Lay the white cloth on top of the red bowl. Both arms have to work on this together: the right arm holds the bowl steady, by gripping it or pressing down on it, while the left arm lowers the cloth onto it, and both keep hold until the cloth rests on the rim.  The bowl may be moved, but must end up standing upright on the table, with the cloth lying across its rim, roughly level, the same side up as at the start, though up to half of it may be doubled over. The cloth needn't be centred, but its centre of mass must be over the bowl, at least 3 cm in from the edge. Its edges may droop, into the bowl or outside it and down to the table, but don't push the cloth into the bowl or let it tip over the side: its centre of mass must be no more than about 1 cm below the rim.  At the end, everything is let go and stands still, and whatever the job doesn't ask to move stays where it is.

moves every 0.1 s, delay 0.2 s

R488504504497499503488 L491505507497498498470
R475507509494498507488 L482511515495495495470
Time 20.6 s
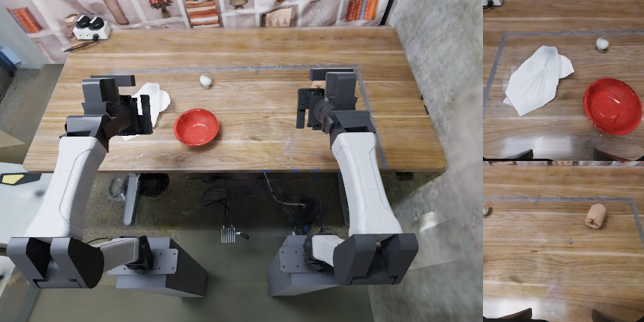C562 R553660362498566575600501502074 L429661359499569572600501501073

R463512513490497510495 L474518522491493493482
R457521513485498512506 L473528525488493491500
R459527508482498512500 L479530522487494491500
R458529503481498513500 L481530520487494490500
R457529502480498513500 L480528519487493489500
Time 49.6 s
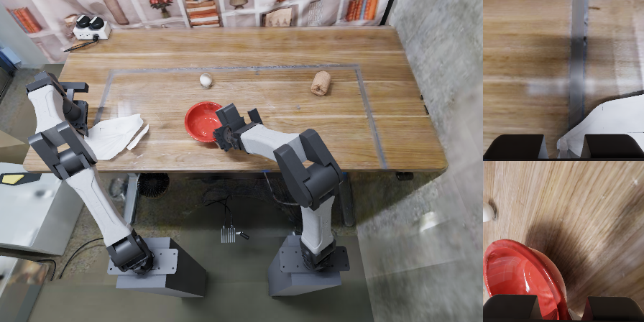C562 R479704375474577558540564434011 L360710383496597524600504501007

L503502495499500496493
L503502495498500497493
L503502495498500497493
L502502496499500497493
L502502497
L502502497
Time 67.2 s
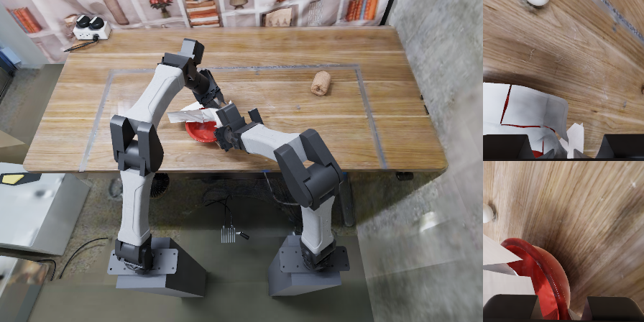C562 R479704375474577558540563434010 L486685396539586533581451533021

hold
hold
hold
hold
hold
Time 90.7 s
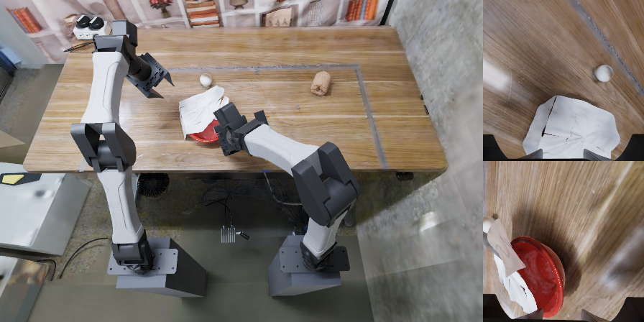C562 R484693367483580557533559427046 L442673400517590541568459561049

R491497514505503502500 L488535512496494505500
R491498513505503502500 L489535512497494504500
R490498513505503502500 L490536511497494504500
R490498513505503502500 L490538511496494504500
R490498513505503502500 L490534511497494504500
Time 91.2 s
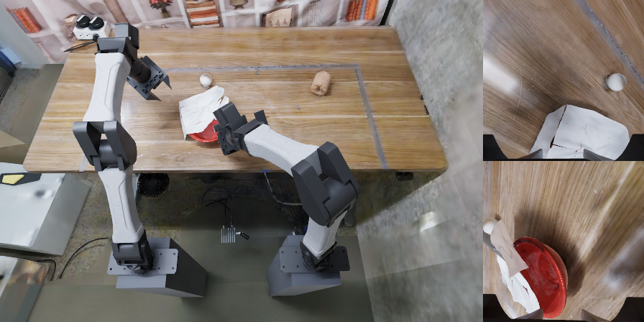C562 R483693368483579558532560427046 L439677401511591539569465564049

R491498512505503502500 L491532513498494503500
R491498512505503501500 L491535512497494503500
R491499512505502501500 L492534510497495503500
R491499512504502501500 L493533509497495502500
R490499512504502502500 L494532508496495502500
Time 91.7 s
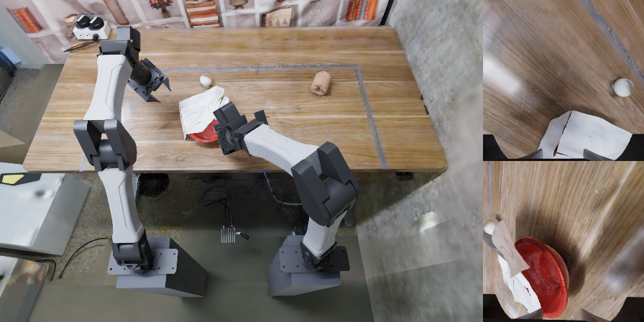C562 R483693368483579559531561427046 L437680402508592539568466565049

R490499511504502502500 L495528508497496501500
R490499511504502501500 L495527508497496501500
R490499511504502501500 L495527508497496501500
R490499511504502501500 L495526508497496501500
R491499511504502501500 L495526508497496501500
R491500511504502501500 L495526508497496501500
R492500510504502502500 L495526508497496501500
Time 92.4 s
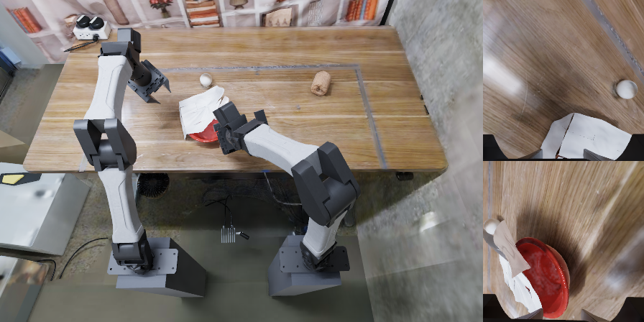C562 R483692368484579559531561427046 L437681402507592539568467566049

R493499509503502502500 L495526508497496501500
R494500508503502501500 L496524507498497501500
R494500508503502501500 L497517505498498501500
R494501507503502501500 L499509502
R494501507503502501500 L499502502
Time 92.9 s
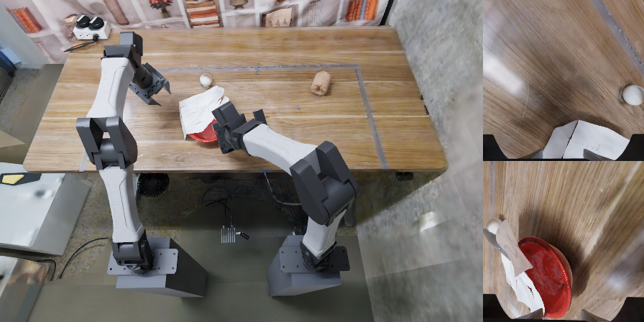C562 R482692369483578560531562428046 L436686404506593537566469568049

R494501507503502501500 L500499502
R494501507502502501500 L500499502
R495501507 L500499502
R495501506 L500499502
R496499506 L500499502
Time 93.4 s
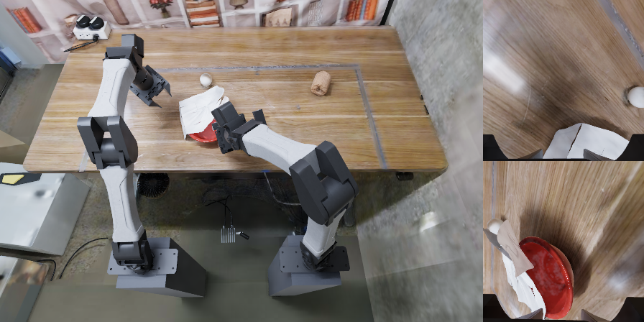C562 R482692369483578561530563428046 L436688404505593536566470569049

R496499506 L500499502
R496498506 L500499502
R496498506 L500499502
R496499506 L500499502
R496499506 L500499502
R493505508 L500499502
R490511511 L500499502
R489517513 L500498502
R489519514 L500499502
R491518515503501501500 L500499502
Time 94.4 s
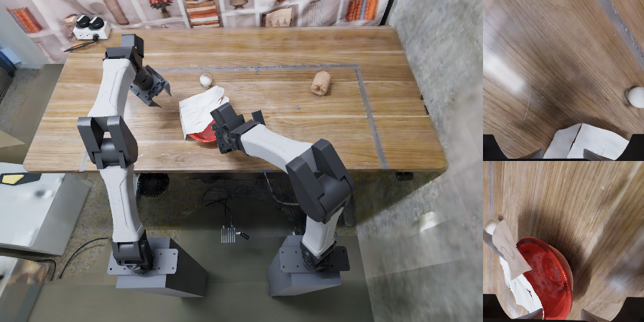C562 R481695370484578560530562428046 L435688404505593536566470569049

R492516516504501502500 L500499502
R493513515504501502500 L500499502
R495511513503501501500 L500499502
R497508510 L500499502
R498505507
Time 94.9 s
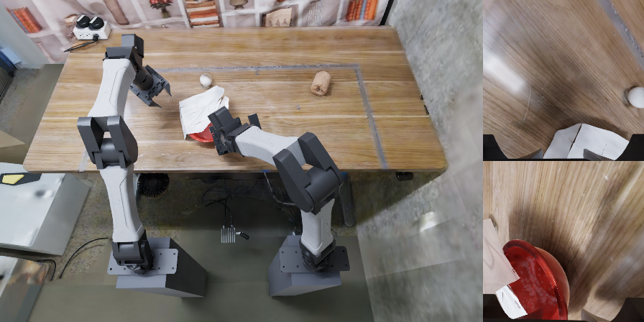C562 R478702374484578561530562428046 L435688404505593536566470569049

R498502506502501501460
R499500506502501501460
R499501506502501501467
R499502505502501500489
R500502504501500500492
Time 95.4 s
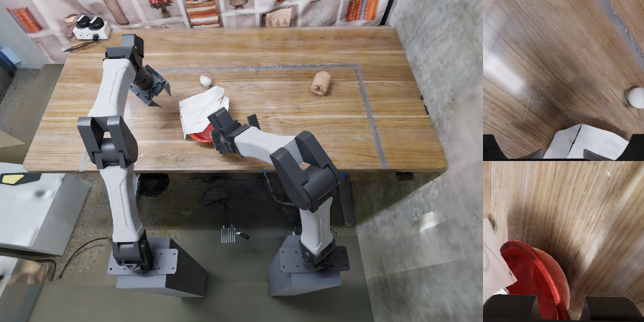C562 R478703374483577561530563428010 L435688404505593536566470569049

R500502505501501500492 L500498501
R500502505501501500492 L500498501
R499502503501498500492 L500498501
R500502502501496500492
R499502498501490500492
R499502494501485500492
R499503491500479501492
R499503487500476501492
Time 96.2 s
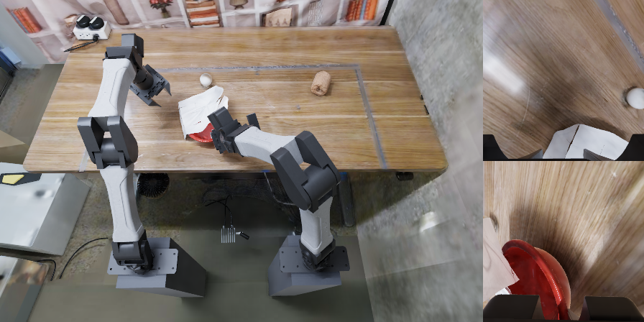C562 R478703375482577561532564430009 L435688404505593536566470569049

R498502486499478501492
R497502482499476500492
R496502479499473500492
R497502479498474500492
R497502480498475500492
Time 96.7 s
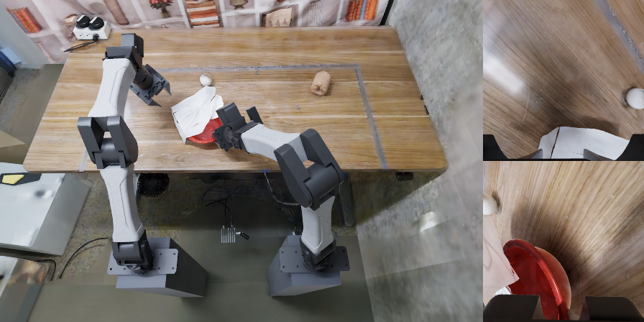C562 R478703374469576557545565439009 L435688404505593536566470569049

R498502483498482500492
R498502485498487500492
R499503488498492500492
R500503490498494500492
R501503491497495500492
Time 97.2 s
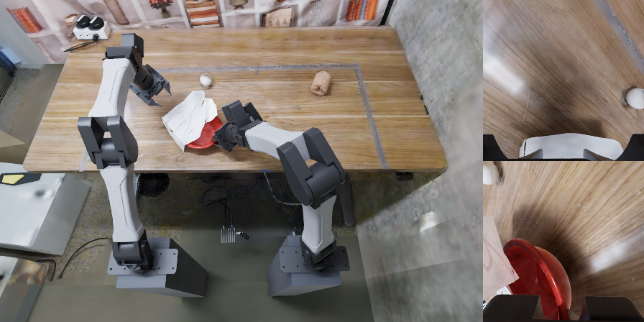C562 R477703371458576550556565449009 L435688404505593536566470569049

R501503491497496500492
R502503492498496500492
R502503492498496500492
R502503492498496500492
R502503492498496500492
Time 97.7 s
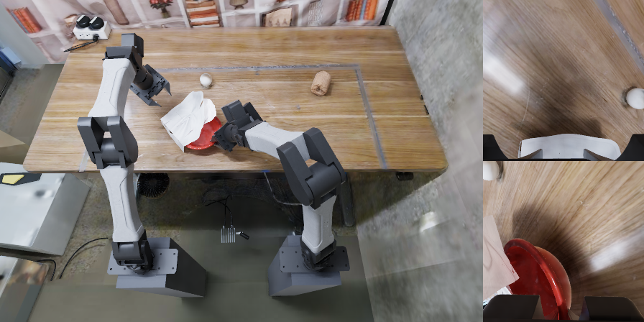C562 R477703371457576550557565450009 L435688404505593536566470569049

R502503492498497500492
R502503492498497500492
R502503493498498500492
R503503493497498500492
R503503493497498500492
R503503494498498500492
R503503494
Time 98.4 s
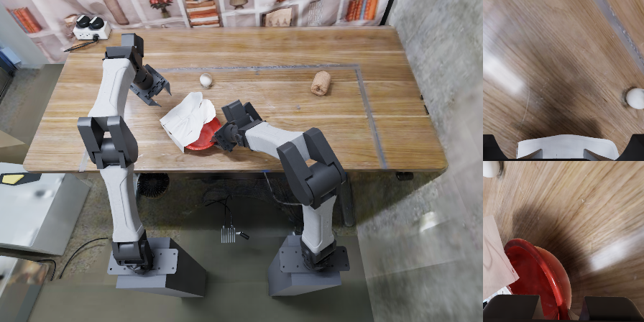C562 R476703371456576549558565451009 L435688404505593536566470569049

R503503494
R503503494
R503503494
R503503494
R503503495
R503503495
R502502495
R502502496
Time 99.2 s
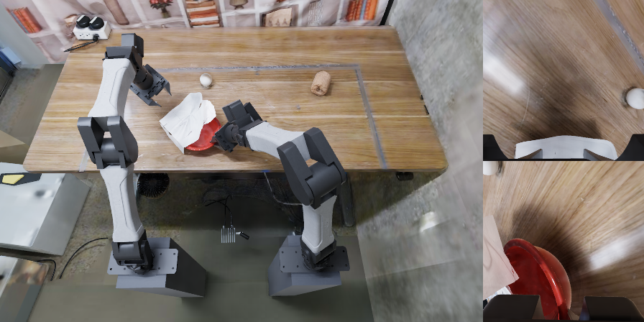C562 R477703370455576548558565451009 L435688404505593536566470569049

R502502496
R502502496 L495506507502500503500
R502502496 L489512515504500506500
R502502496 L487523518503500508500
R502502496 L487531519502500508500
R502502496 L491534514500501506500
R502502497 L494534510498501504500
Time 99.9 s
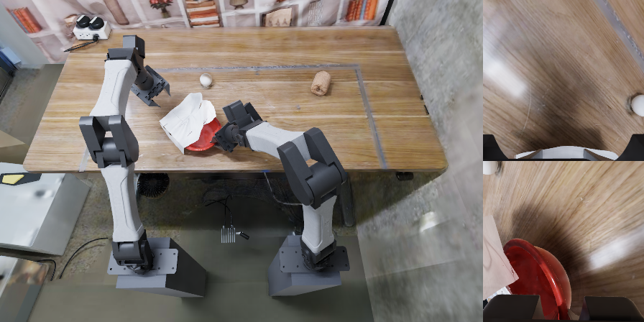C562 R477703370455576548558565451009 L433692407501593536566472570049

R502502498 L497528507499502503500
R501502499 L498525505499502502500
R501502499 L503515500
R501502499 L507510495500502500500
R501502499 L511507488
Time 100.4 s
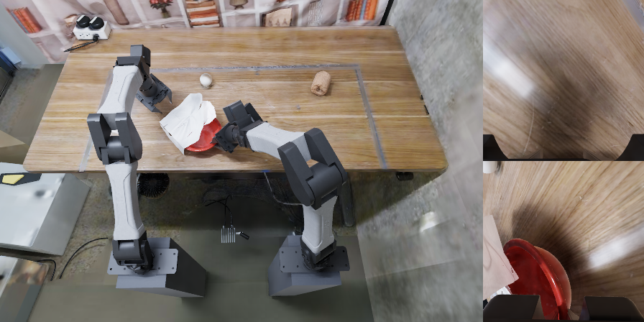C562 R477703369455576547558565451009 L432703409498595532567477571049

R501502499 L514497487501502499500
R501502499 L512488494504502499500
R501502499 L515477498506502499500
R501502499 L517478497506502498500
R501502499 L518480495505502498500
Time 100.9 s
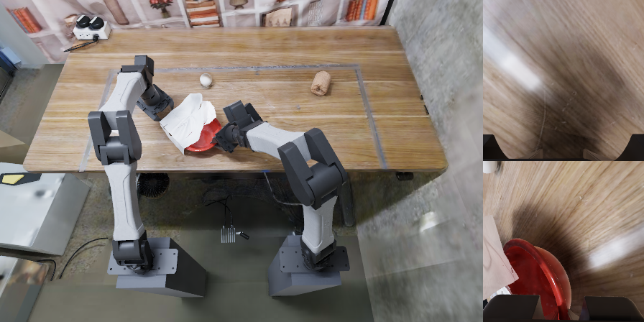C562 R477703369455576547558565451009 L432711403498597526567482573049

R501502499 L516480496505501498500
R501502499 L516479498506501498500
R501502499 L516479497506501498500
R501502499 L516479496506502498500
R501502499 L517479496506502498500
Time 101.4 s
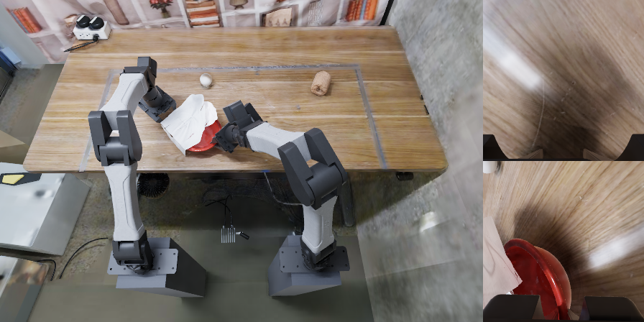C562 R477703369455576547558565451009 L435711401498597525567483572049

R501502499 L515479499506502498500
R501502499 L513480500506501498500
R501501499 L511480502506501498500
R501501499 L510480502506501498500
R501502499 L510480502506501498500
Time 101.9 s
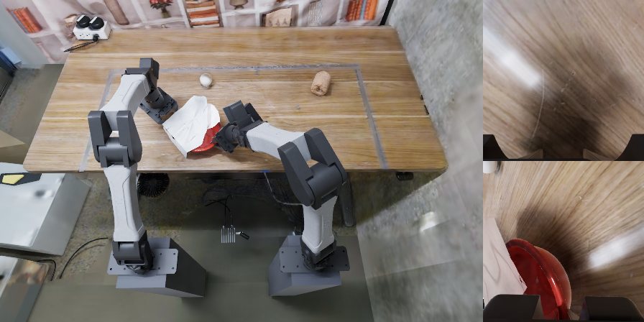C562 R477703369455576547558565451009 L436711399499597525567482572049

L510480502506502498500
R501502499 L510480502506502498500
R501501499 L510480502506502498500
L510480502506502498500
L510480501506502499500
R501502499 L509481502505501499500
L508486502504501499500
L506493502
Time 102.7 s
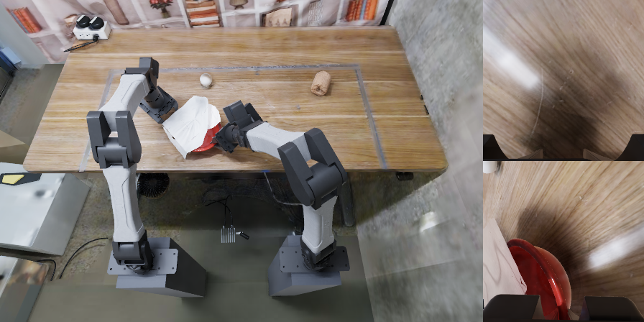C562 R477703369455576547558565451009 L437708399499596527567481572049

L504496501
L504496500
L504496500
L504496500
L504496500
L504496500
L504496500
L504496500
L503496500
L503496500
L503496500
L503496500
R501499499499500499523 L503496500
R501498499499500499523 L503496500
R500496500499500500521 L503496500
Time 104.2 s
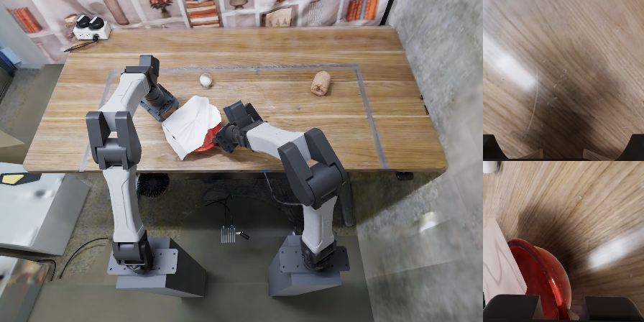C562 R477703369455576547558565451009 L438707400499596529567479571049

R496489507504500502500 L502498499
R494482511506500504500
R493478513507500505500
R495472512508500505500 L496494504
R496465512509501505500 L492486509
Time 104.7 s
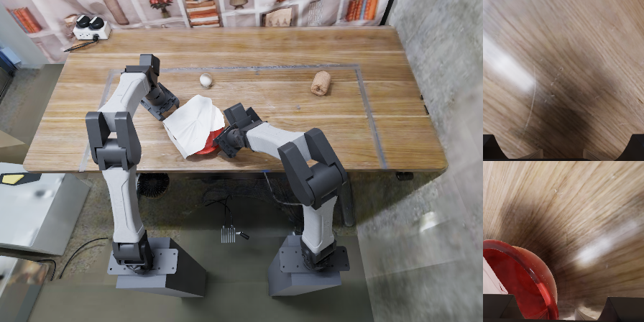C562 R480707365459582540562557446030 L439705400499595530567478571049

R501453509510501506500 L490469512502500499500
R506444506511501506500 L488461510502500499500
R515438503511501506506 L492462497499501499500
R524439500510501506506 L493463485496501500500
R529448501508500506527 L497469475494503501500
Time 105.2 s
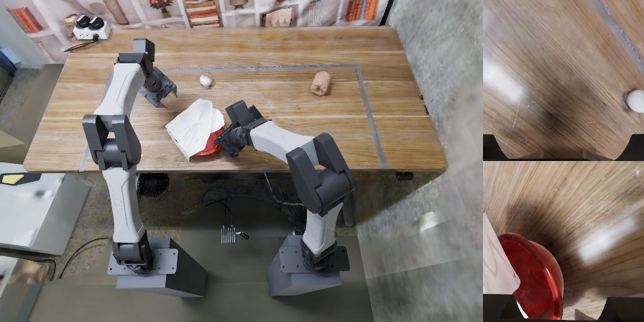C562 R483699362460582540562557446031 L439690407500591542567469567049

R529458501507499506524 L501469470494504502500
R525466502507498506513 L503470469495505502500
R520473502507498505512 L505466469497506503500
R515474505507497506513 L508465470500507503500
R510474508509497506508 L510469471500507504500
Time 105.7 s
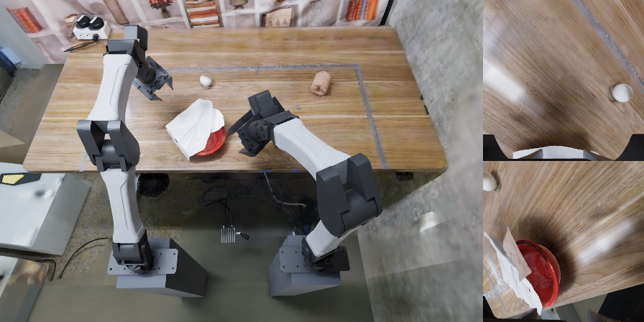C562 R497687359461582542560557445064 L439677403500591542568469567049

R506475511509497507500 L507479475499506504500
R500477512510498506500 L503491477496505504500
R495477513510498506500 L500502479493504505500
R492478514511498506500 L498507479492504505500
R492478516511498507500 L498506480492504505500
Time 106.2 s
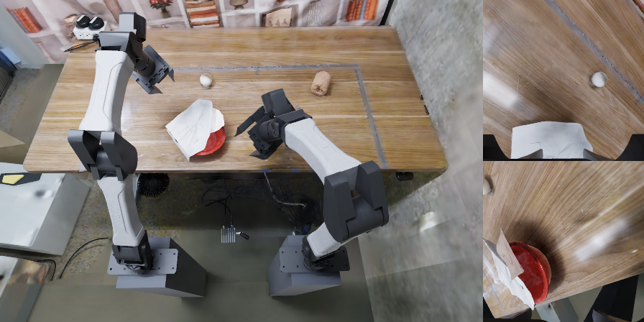C562 R503686357461583540561555444075 L445663397503587549572464560049

R492477517512499507500 L498503481493504505500
R492477517512499507500 L498500482494503505500
R492477517512499507500 L497498483495503505500
R492476518512499507500 L497496484496503505500
R492476519512499507500 L495496486497502505500
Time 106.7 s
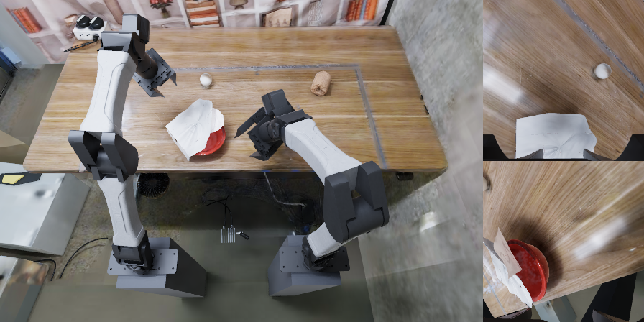C562 R504686356461584539562555444075 L446663394503589546574467559049

R492476519512500506500 L494498488497502505500
R492476519512500506500 L493500490497501505500
R493476519512500506500 L492503491496501505500
R493476519512500506500 L492505492495501505500
R493476519512500506500 L493505492495501505500
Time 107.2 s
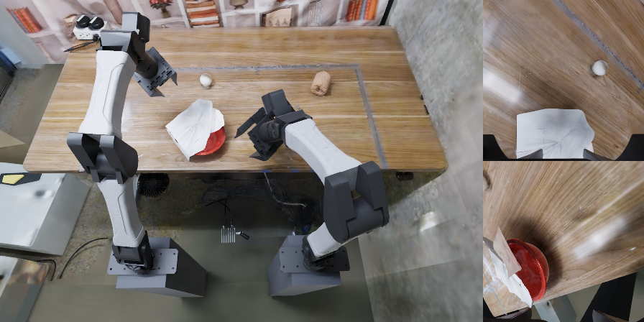C562 R503686356460583538562555444075 L448661392504589546575467557049

R493476519512500506500 L493505492495501505500
R492476519512500506500 L493505493496501505500
R493477519512500506500 L493505494496501505500
R493479519511500506500 L493505494496501504500
R493482519510500505500 L493505494496501504500
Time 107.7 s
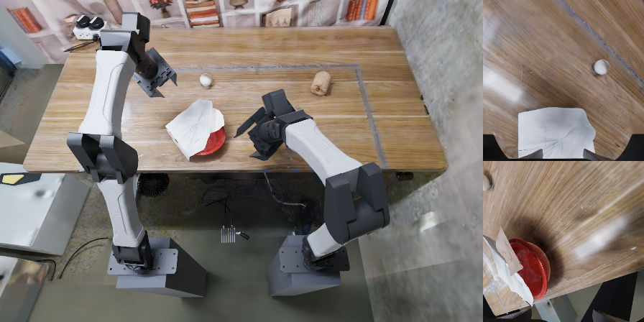C562 R503685355460583539562556444075 L447661391503589545575468558049

R493482519510500505500 L493505494496501504500
R493483519510500505500 L493505494496501504500
R493482519510500505500 L493505494496501504500
R493482520511500505500 L493504496497501504500
R494483520510500505500 L495504498498501503500
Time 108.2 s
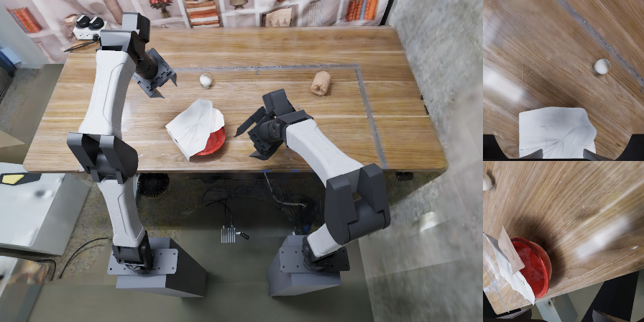C562 R503685355459583539561556445075 L447661391503589545575469558049

R494483520510500505500 L496504500
R494483520511500505500 L497505501
R493483519511500505500 L497505501
R493483519511500505500 L498505501
R493483519511500504500 L498505502
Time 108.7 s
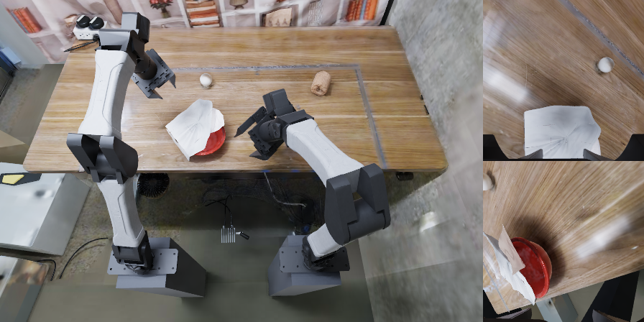C562 R503684355459582539561557445075 L446661389502590544577471557049

R493483519511500504500 L498505502
R493483519510500505500 L498505502
R493483519510500505500 L498505502
R493483519511500504500 L498505502
R493483519511500504500 L498505502
R493483519511500504500 L498505502
R493483519510500504500 L498505502
R493483519511500504500 L498505502
R494484519510500504500 L498505502
R494484518510500504500 L499504502
R494484518510500504500 L499504501
R494484517509500504500 L499505501
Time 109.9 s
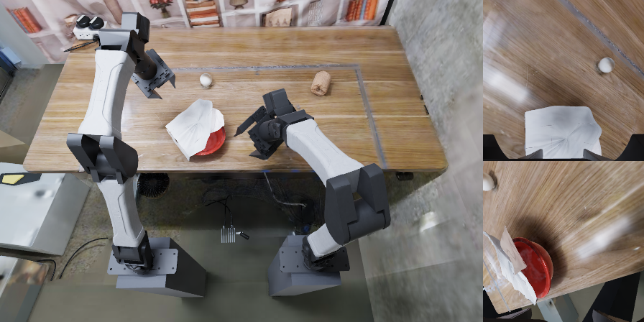C562 R503684356459582540561557445075 L446661389501590544577471557049

R494484517509500504500 L499505501
R494485517509500504500 L499505501
R494485517509500504500 L499505501
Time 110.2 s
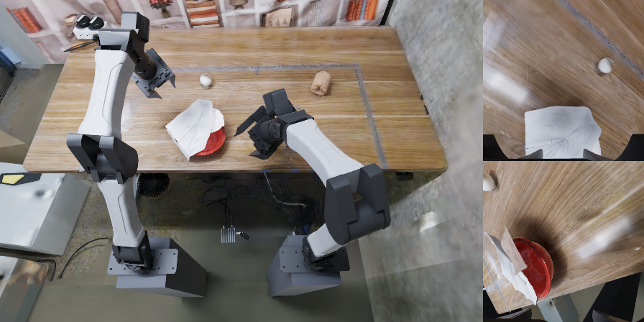C562 R503684356458582540561558445075 L446660389501590544577471557049

done
